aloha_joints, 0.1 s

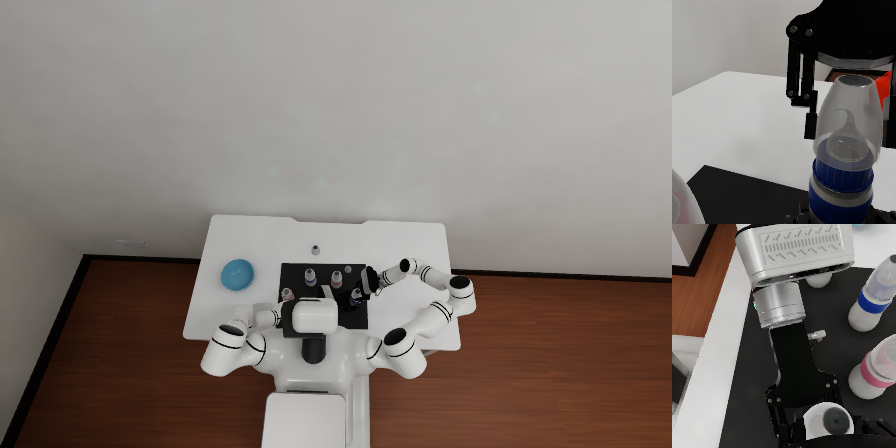R joints 46 61 21 86 -52 41 -88, 274 -146 133, -7 52 -85, 99 13 0, 43. L joints -29 -125 158 46 -17 19 -13, 273 -144 45, 32 -82 -47, -93 -37 0, 48. Camera -120 -47 1480, 47 0 -88, 1 -100 1
[-0.514, -2.189, 2.765, 0.795, -0.293, 0.326, -0.232, 0.77, 0.811, 1.072, 0.361, 1.496, -0.915, 0.719, -1.537, 0.70]

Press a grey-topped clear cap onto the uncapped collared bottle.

[-0.513, -2.187, 2.766, 0.794, -0.294, 0.325, -0.232, 0.07, 0.806, 1.091, 0.357, 1.479, -0.921, 0.714, -1.545, 0.00]
